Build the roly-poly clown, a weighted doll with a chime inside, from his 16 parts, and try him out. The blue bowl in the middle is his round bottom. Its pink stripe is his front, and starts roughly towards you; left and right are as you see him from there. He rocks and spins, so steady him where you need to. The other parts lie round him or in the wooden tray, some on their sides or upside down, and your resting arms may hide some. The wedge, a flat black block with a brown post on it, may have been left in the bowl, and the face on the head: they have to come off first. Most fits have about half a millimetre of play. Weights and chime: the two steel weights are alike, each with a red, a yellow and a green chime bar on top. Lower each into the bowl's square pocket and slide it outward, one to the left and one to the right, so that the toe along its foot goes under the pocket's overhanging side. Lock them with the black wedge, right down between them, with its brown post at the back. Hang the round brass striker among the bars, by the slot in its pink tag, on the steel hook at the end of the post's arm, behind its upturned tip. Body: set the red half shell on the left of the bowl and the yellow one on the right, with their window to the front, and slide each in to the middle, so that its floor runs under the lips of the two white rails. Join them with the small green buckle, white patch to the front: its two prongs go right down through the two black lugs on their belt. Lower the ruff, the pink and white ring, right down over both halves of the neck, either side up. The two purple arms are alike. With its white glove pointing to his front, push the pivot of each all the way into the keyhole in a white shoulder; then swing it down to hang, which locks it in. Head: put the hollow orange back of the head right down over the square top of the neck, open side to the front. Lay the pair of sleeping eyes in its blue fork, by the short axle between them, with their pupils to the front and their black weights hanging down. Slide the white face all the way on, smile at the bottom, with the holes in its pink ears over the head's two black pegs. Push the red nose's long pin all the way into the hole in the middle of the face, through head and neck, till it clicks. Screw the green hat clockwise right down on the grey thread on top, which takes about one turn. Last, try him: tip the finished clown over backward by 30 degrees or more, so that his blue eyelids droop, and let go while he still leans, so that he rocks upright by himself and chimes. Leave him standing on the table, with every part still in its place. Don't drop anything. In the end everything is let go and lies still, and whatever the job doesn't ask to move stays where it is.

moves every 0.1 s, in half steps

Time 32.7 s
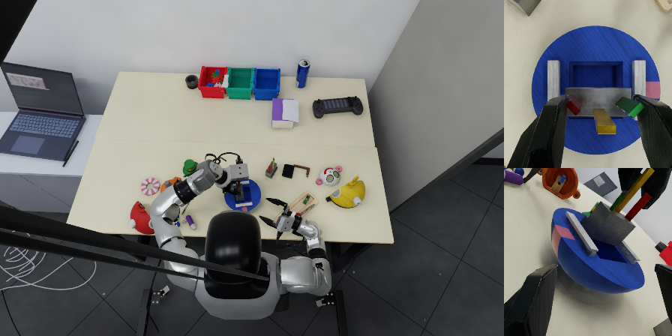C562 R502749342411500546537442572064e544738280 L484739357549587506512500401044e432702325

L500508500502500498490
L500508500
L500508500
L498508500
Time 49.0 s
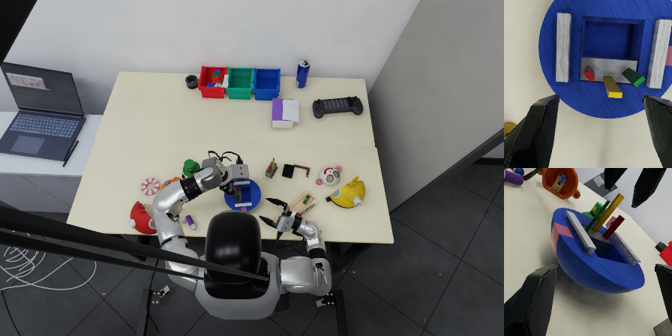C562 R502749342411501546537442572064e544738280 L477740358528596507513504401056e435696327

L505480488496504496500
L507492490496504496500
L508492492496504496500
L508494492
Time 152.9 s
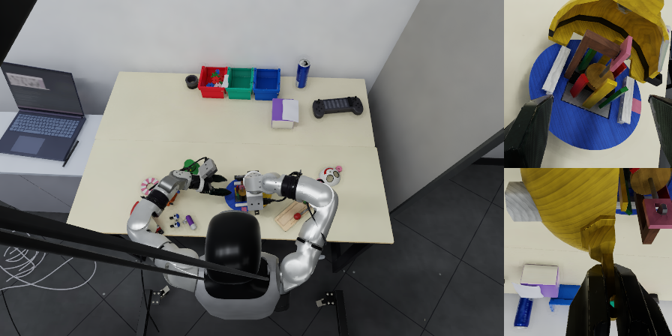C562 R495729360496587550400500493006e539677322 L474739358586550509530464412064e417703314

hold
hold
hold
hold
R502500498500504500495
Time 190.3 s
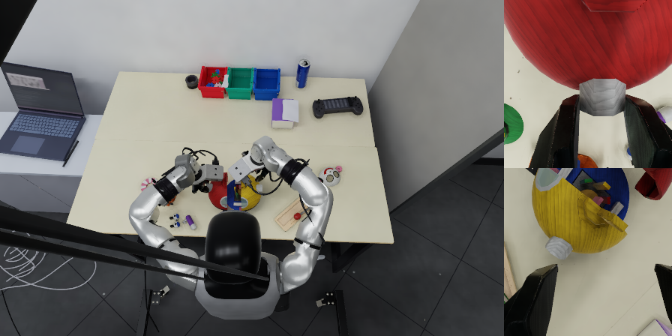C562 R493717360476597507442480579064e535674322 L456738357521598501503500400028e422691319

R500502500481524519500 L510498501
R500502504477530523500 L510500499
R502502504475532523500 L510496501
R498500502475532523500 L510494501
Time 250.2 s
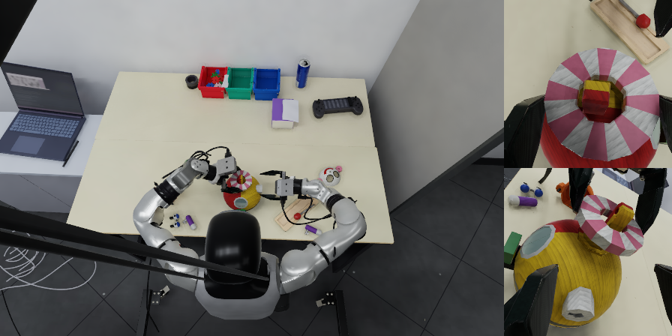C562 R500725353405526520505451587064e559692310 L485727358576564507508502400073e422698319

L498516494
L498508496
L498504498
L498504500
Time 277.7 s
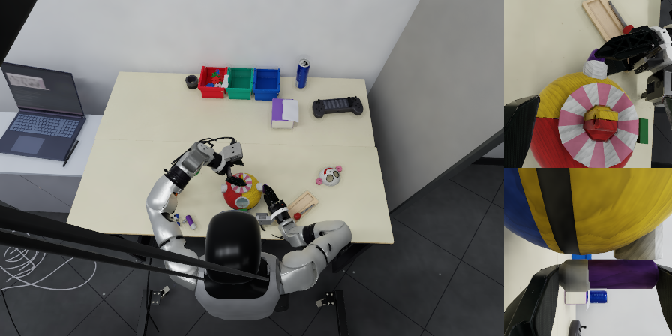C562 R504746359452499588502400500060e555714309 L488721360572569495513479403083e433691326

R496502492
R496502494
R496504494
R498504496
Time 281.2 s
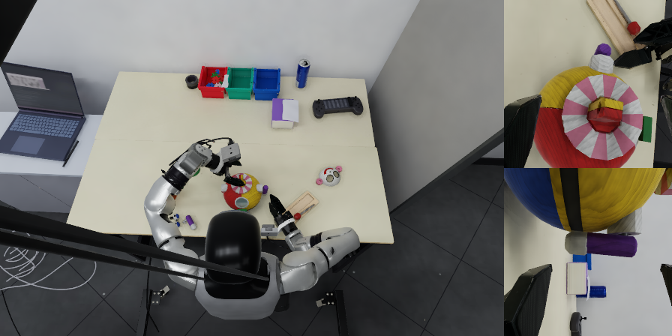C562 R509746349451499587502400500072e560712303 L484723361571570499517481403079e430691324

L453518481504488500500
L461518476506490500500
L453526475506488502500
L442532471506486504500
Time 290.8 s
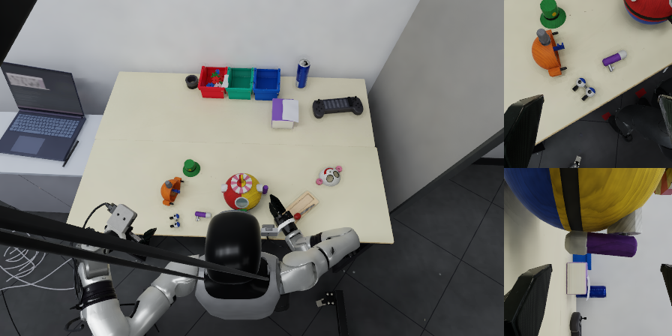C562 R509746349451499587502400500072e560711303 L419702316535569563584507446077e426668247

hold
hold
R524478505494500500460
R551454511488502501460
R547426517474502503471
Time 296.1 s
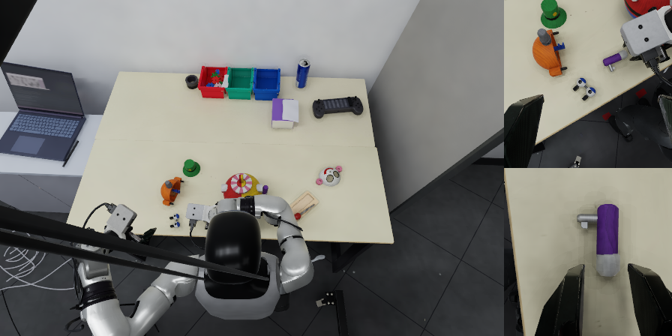C562 R452757337457586528515476596029e511707324 L419702316535569563584507446077e426668247

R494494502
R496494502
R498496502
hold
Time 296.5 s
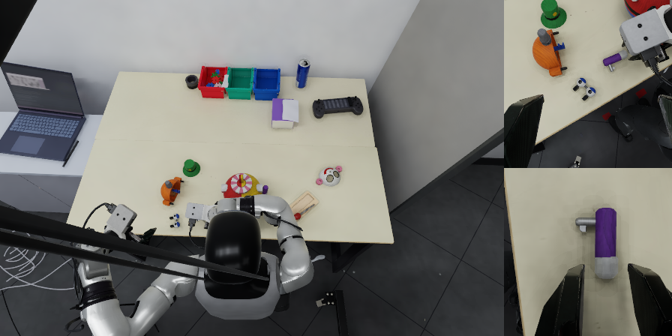C562 R451756338457586528515476596029e511707324 L419702316535569563584507446077e426668247

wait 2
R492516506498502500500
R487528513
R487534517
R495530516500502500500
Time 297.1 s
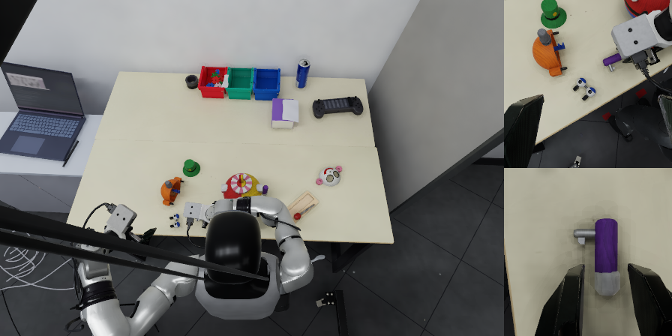C562 R449759339456585528516477596029e509707323 L419702316535569563584507446077e426668247

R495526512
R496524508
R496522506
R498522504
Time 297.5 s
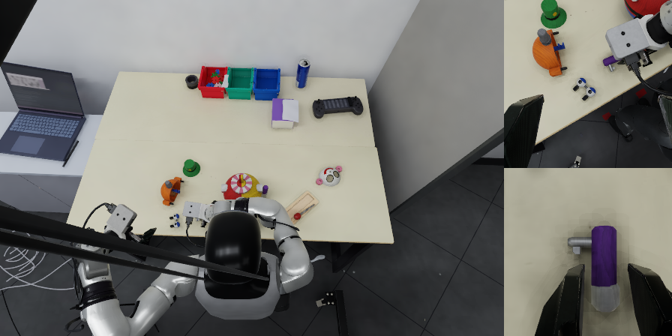C562 R447762341456585528517477596029e507708322 L419702316535569563584507446077e426668247

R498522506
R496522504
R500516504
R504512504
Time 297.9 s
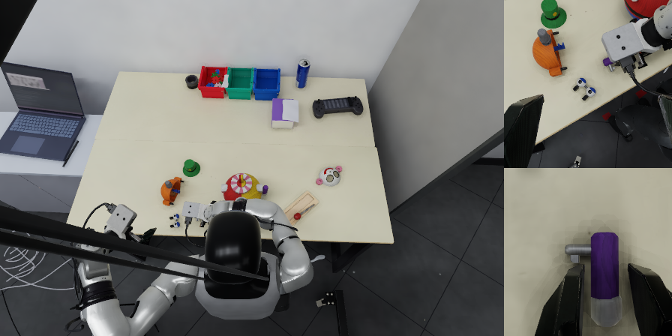C562 R446764341455585528517477596029e505709322 L419702316535569563584507446077e426668247

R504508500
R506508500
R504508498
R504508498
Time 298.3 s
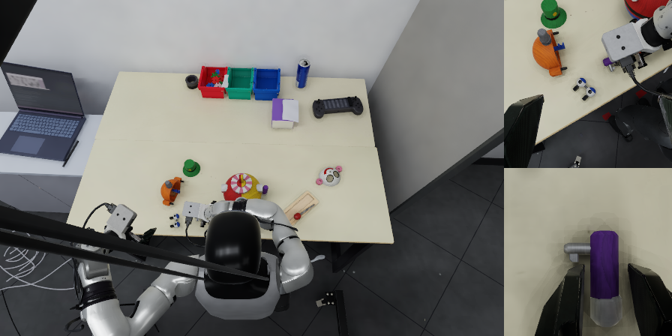C562 R446765342456585528517477596029e505709322 L419702316535569563584507446077e426668247

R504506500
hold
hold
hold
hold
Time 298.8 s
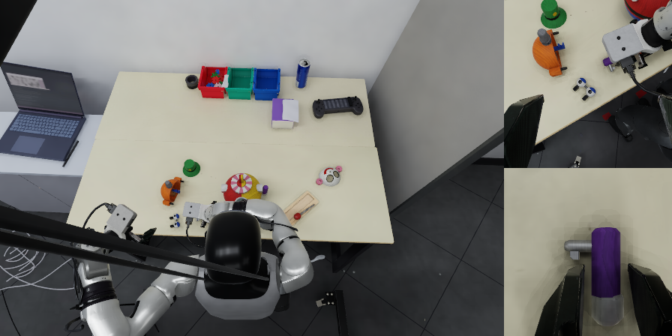C562 R447765341456585528517477596029e506709322 L419702316535569563584507446077e426668247

R500500500500500500472
R500500500500500500472
R500500500500500500484
R500500500500500500484
R500500500500500500484
R500482500
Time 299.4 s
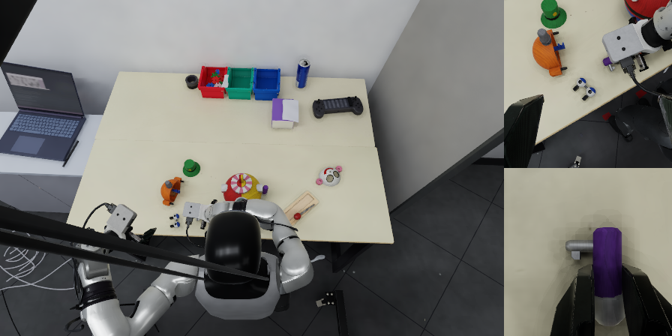C562 R447765341456585528517477596017e506709322 L419702316535569563584507446077e426668247

R500464500
R498450498
R498448496
R498466496
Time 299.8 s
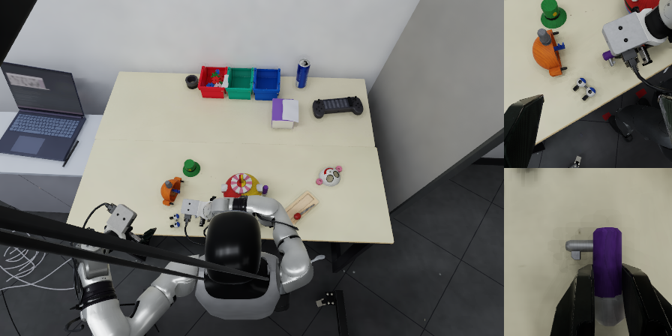C562 R447758342457585529516476596017e506706323 L419702316535569563584507446077e426668247

R498482496
R498492496
R498494498
R498494498
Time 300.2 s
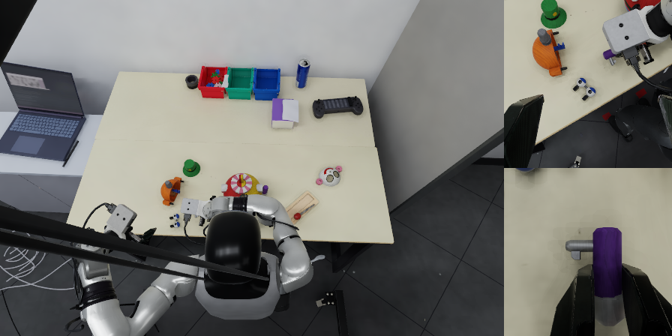C562 R447757342457585529516476596017e506705323 L419702316535569563584507446077e426668247

R498494498
R498496498
hold
hold
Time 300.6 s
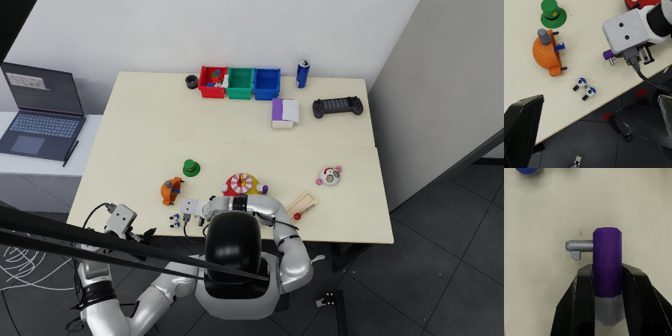C562 R446757342456585528517477596017e506704323 L419702316535569563584507446077e425668246

hold
R498470496496502504490 L518504507508506496500
R495440490490502509490 L537510514516512491500
R495438486489502511490 L541512514517514489500
R495436482487502513490 L543514514517514489500
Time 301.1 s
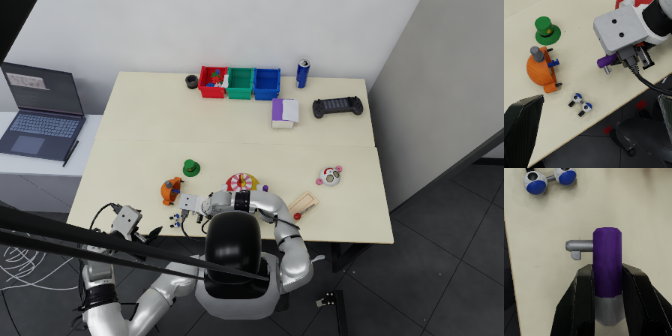C562 R446748341453584526519482596017e508701325 L424703318541562567581508442077e424671245

R495430482485502515490 L543514514517516487500
R495418482483500517490 L547516513519518487500
R495442486487500513490 L532514508514512491500
R497442486485500515490 L532516508514512491500
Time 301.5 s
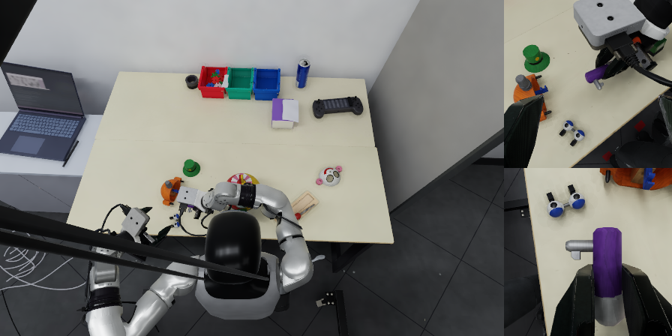C562 R445736339446582519521491597017e510696326 L430705320551551570577509437077e422677244

R499434488481500517490 L539516510518516491500
R501422488479502521490 L545518512519518489500
R505420488473500525490 L551522511523522487500
R509418489470500530490 L557524513525524485500
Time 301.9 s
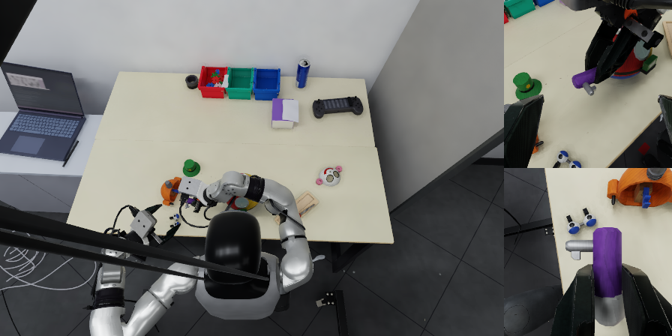C562 R446723338436576511523506597017e514693327 L436707322560537571572514432077e418685244

R508438494479498523490 L544518508519518489500
R508444494477498525490 L546520507519520489500
R514440497474498529490e528510502 L555522509525524487500
R522436503470498536490e536516502 L565524513531528482500
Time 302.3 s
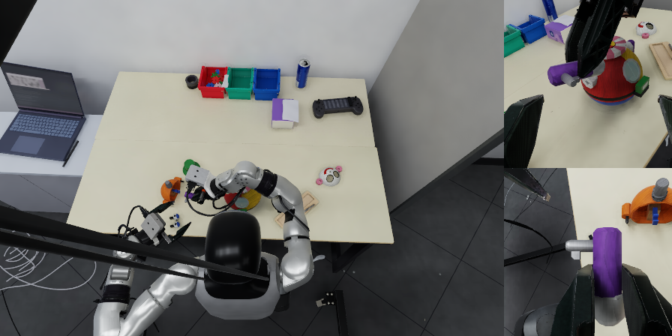C562 R449712337424565499520524595017e520692328 L444710325571520568565520427077e415695248

R526440507468498536490 L565528511531526482500
R531446516472502536490 L565530509529528482500
R531452514470500536490 L566530504529530482500
R533456516470500538490 L566530504529530482500
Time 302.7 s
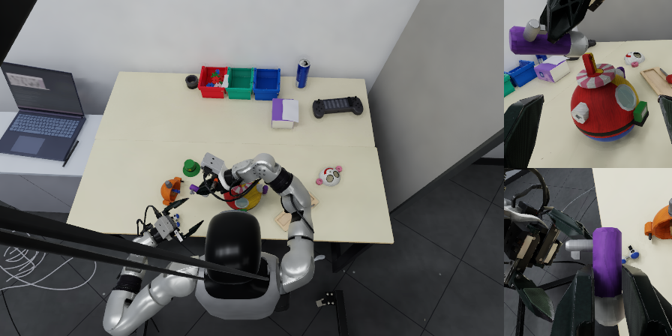C562 R454704339412547488513546588017e527696327 L453714329581498559557529423077e412710256

R535460518472500538490 L566530502529530482500
R539466518472502538490 L566530500529530484500
R541470516472502538490 L566530498531530486500
R545476514472504538490 L566528496533532486500
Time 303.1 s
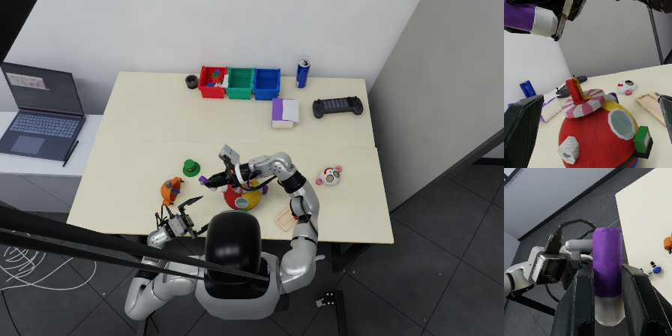C562 R461699343404524484503563578017e534702326 L463719331586478545550538422077e417726266

R547480509472504538490 L566526496533532486500
R550490501472502538490 L566526496533532486500
R552500495472502538490e524568469 L564526497535530488500
R553518485474506535490e524582455 L556522495532526490500
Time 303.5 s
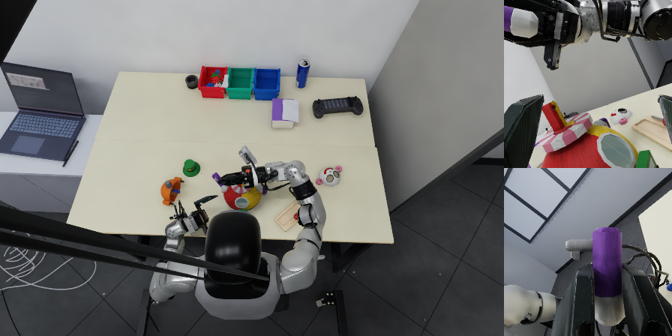C562 R471700344401500486491576564017e540712320 L473723333589461525543548424077e427737278

R553534477476508531490 L548520493528524492500
R541528480485506521490 L534510492522518495500
R531528474491504519490 L518500493514512497500
R526538471491502517490 L510494491508508500500
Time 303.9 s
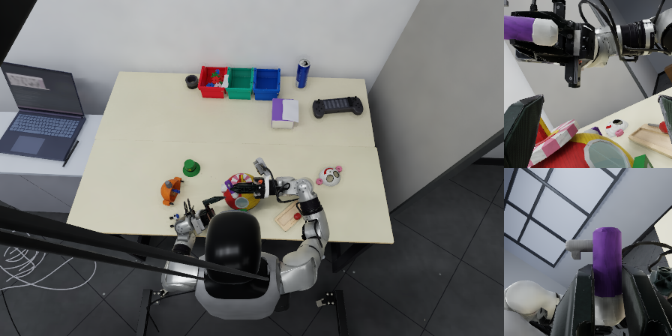C562 R478707340401485492483582555017e544723311 L477727333589457516539553425077e433740284

R526550469491504513490 L508488492508506500500
R521540473495502510490 L508486494508506500500
R515532477496502508490e500528462 L508486494508506500500
R509528481496502506490e498522470 L508486494508506500500
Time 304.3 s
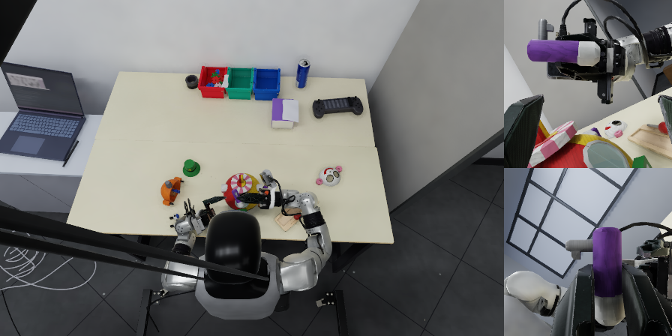C562 R482714337402478496479583551017e546729303 L477726333589457515538554425077e433740285

R507526482 L506488494506504500500
R505522484498498502490 L504492496
R503518486 L502496498
R501520484496498502490
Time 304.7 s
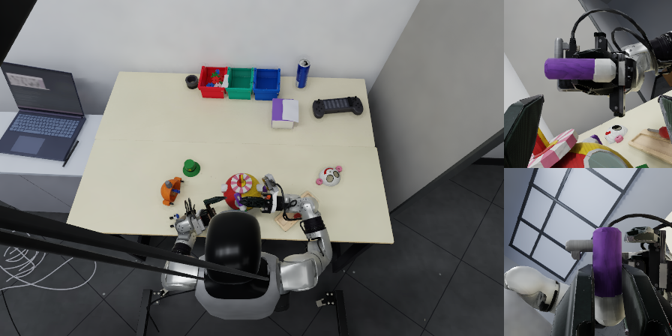C562 R484718335403476497478584550017e546731300 L478725332589456512538555426077e433740285

R503520484
R501518484
R501516484498498502490
R499512488
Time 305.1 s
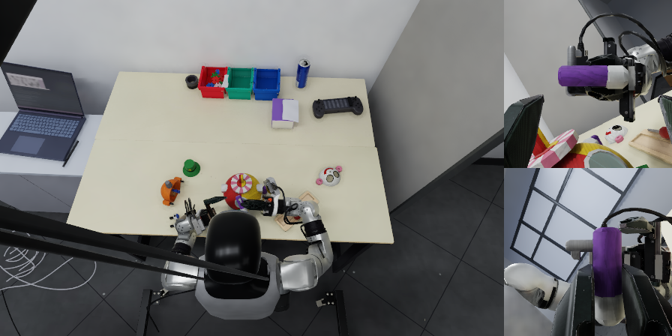C562 R484720334403475499478584550017e547732297 L478725332589456512538555426077e433740285

R497508490
R497504490
R497504490
R497504490
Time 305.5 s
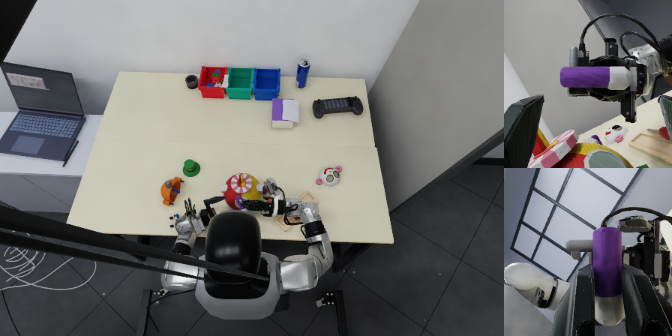C562 R484720334403475499478584550017e547732297 L478725332589456512538555426077e433740285

R495504490
R498504492
R498502496
hold
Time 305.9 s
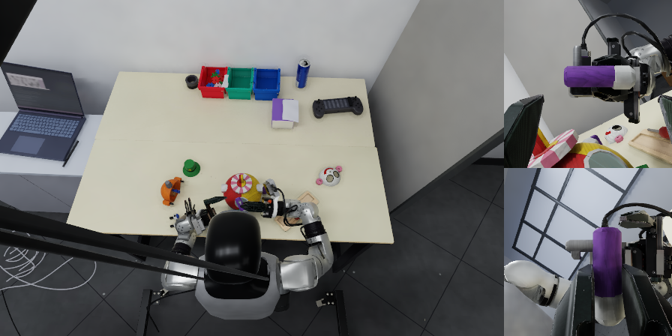C562 R484721333403475498477584549017e547732297 L478725332589456512538555426077e433740285

hold
hold
L514494501
L526488503498500502500
L530486502
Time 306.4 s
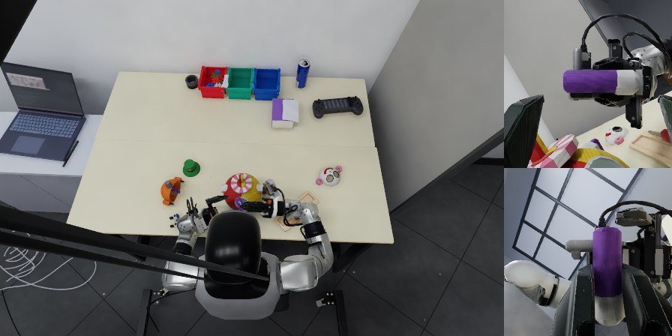C562 R484721333403475498477584549017e547732297 L480724332589457513537555425077e433740285

L524490501
L518494501
L516494501
L516492501
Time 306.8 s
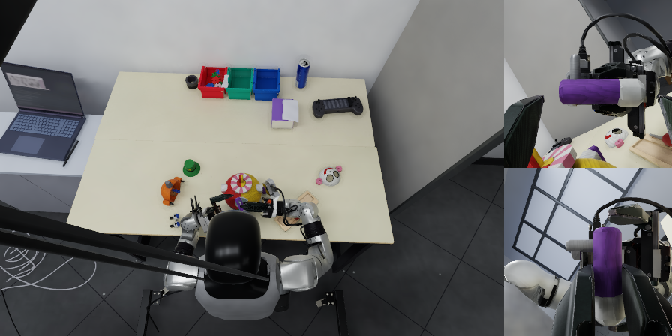C562 R484721333403475498477584549017e547733297 L484722333590458513537555425077e435740285

L518492501
L518492501
L514494499
L508496500
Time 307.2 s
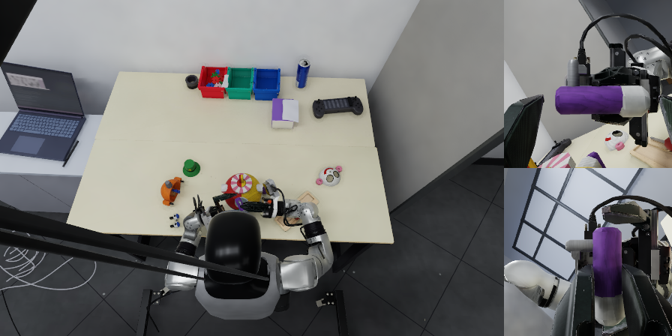C562 R484721333403475498477584549017e547733297 L486721333590458513537555425077e436741285

L504496498
hold
hold
hold
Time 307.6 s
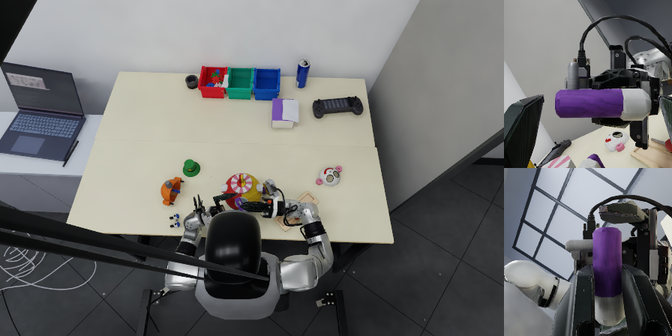C562 R484721333403475498477584549017e547733297 L486721333590458513537555425077e436741285

hold
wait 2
L500502500498498500460
L500502500500498500460
L500500500500498500460
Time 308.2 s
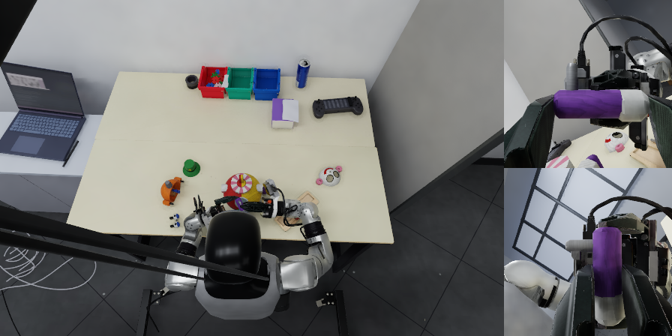C562 R484721333403475498477584549017e547733297 L486721333589457513537555425059e436741285

L500500502500500500460
L500500502500500500460
L500500502500500500460
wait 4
R500500500500500500514
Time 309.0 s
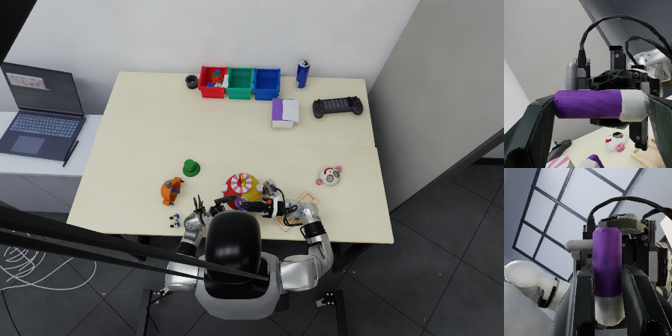C562 R484721333403475498477584549018e547733297 L487721333589457513537555425059e436741285

R500500500500500500513
R500500498500500500510
hold
hold
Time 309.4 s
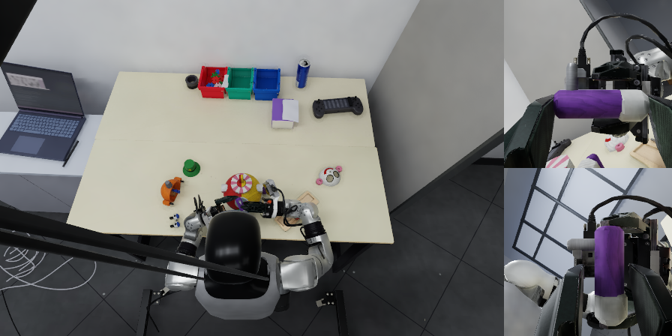C562 R484721333403475498477584549029e547732296 L487721333590458513537555425059e436741285

hold
R516504501
R530506500
R536510504
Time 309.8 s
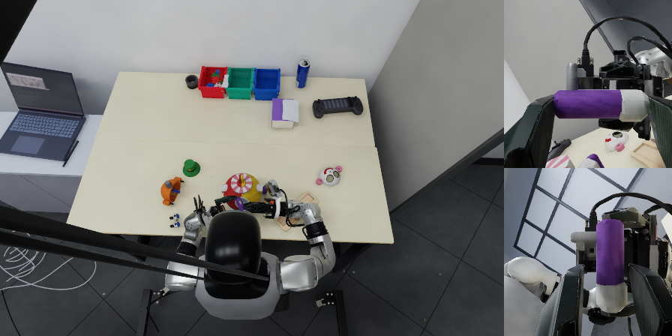C562 R487721332403475497477584549029e548732296 L487721333590458513537555425059e436741285

R524508505
R520506505
R520506503
R522506505
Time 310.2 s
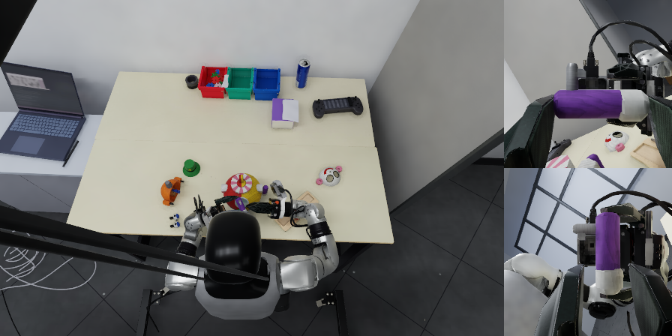C562 R490722332403475497476584548029e550731295 L487721333590458513537555425059e436741285

R520506505
R518506505
R518506503
R516506503
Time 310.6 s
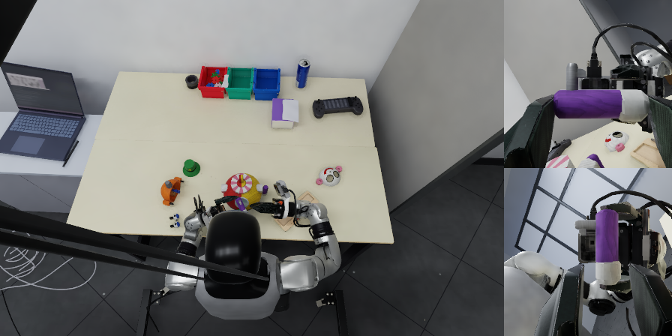C562 R493723333403474497476584549029e551730295 L487721333590458513537555425059e436741285

R510506503
R506504504
R504504502
R502502502
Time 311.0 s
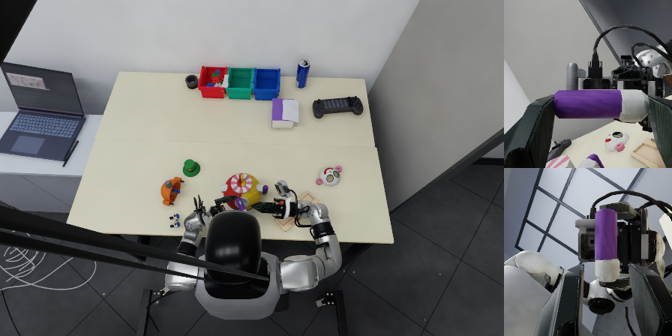C562 R494723333403474498477584549029e552730295 L487721333590458513537555425059e436741285

R502504502
R502502502
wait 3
R500504500508508494535 L486490509492498508490
R498506498515516489535 L473480519485496519490
R496504498523520487520 L453472529477494521490
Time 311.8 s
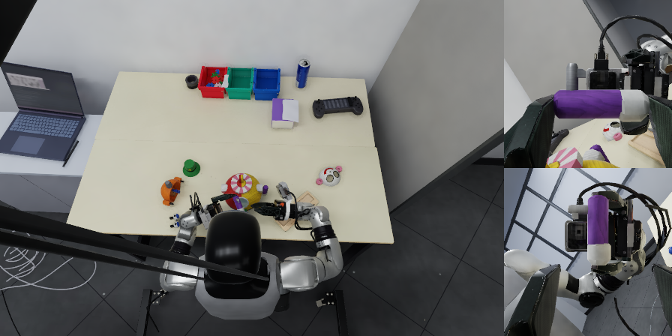C562 R494725332402479502484583553062e552730292 L484720335593466516533555423059e431739284

R496500500525522487500 L440466531473494519490
R496498500523518489500 L439470527477494513490
R496500500525520489500 L433476524477494517490
R494502500527524487500 L425482520473496523490
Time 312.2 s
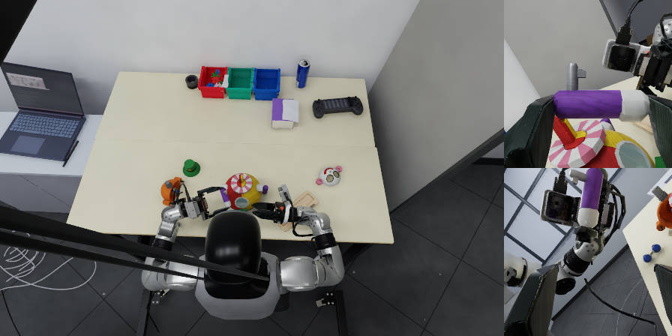C562 R493726332402486512497576565063e553732286 L473716339596483522528548417059e420731284

R496500500522518491500 L445486515481496517490
R496498500523518489500 L449490513483498517490
R496504502525524487500 L445496511481498523490
R494506498529528484500 L435500514476496533490
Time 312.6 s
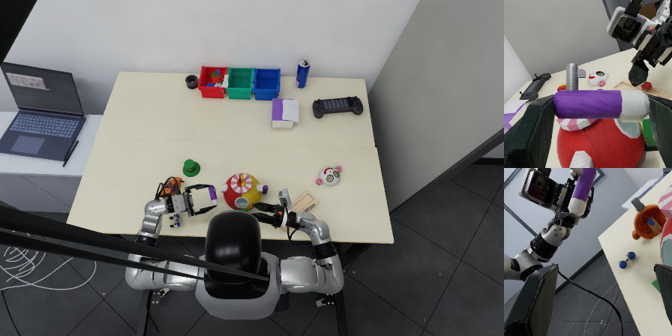C562 R493728332403491524512566574063e552733280 L464715340598501522520541411059e412722285

R492504500533528484500 L439502513476496533490
R494504500533528482500 L447506515478496533490
R494504500533528482500 L453508517480496533490
R492506496531528482500 L459510518480496535490
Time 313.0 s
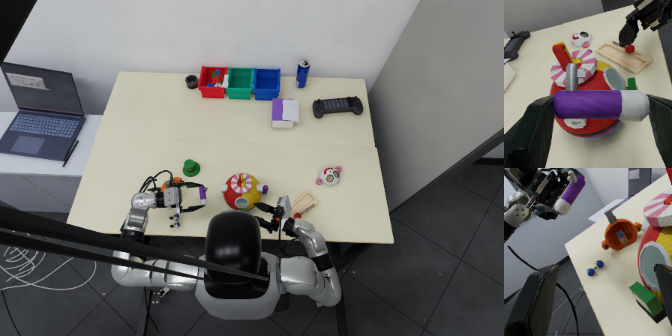C562 R492729332408495539532550580063e549735271 L456718341594526520511532406059e407712286

R490506497531526482500 L465514518480496535490
R490506497533526482500 L473524517480496537490
R490506497533526482500 L475532519480496539490
R490506495531528482500 L483538523480496539490
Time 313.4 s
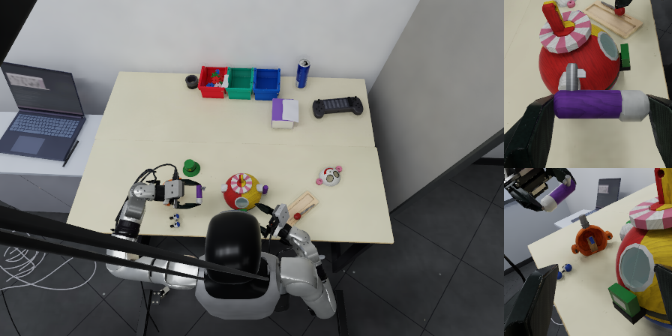C562 R492731332416497554551531580063e544735263 L453721344586549514503523403059e406705291

R490506495531526482500 L487542525480496539490
R488506493533526482500 L493552526478494541490
R488506493533526482500 L497558526478494543490e515482547
R488506493527522485500 L504560528480494539490e519490549
